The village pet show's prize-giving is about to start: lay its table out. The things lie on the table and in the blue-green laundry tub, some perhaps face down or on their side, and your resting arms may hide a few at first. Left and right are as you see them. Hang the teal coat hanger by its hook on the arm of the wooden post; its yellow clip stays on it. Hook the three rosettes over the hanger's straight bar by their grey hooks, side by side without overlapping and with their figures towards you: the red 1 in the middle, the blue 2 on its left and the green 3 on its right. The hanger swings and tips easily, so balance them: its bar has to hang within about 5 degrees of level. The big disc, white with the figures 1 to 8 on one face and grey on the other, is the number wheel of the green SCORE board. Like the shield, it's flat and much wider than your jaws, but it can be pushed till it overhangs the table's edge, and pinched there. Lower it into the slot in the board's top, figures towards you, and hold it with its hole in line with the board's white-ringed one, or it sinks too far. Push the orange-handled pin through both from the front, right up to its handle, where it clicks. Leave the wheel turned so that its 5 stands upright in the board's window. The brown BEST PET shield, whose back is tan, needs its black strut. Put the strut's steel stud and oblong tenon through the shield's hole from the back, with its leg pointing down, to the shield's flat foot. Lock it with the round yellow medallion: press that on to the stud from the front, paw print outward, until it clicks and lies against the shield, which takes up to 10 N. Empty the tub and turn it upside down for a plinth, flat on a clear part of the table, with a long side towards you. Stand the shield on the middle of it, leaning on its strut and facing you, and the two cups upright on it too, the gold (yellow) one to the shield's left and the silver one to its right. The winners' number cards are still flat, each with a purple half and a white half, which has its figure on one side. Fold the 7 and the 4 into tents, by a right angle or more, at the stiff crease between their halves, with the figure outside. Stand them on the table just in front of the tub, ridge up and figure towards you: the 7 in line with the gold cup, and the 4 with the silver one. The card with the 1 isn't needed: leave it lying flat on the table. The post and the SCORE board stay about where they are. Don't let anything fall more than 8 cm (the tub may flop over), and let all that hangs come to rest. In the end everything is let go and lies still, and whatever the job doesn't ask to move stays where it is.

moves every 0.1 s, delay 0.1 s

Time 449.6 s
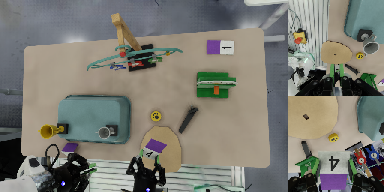C578 R469681207500576566412469536061e563593104 L428651200526596498485507599011e323590118

R471489496507488488490
R471490495507488487490
R470489495507488486490
R470489496506488486490
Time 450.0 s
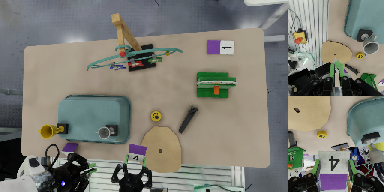C578 R457677204500569572402484515061e557591108 L428651200526596498485507599011e323590118

R470489496507489487490
R470490496507489487490
R482493498504494492490
R484494498503495493490
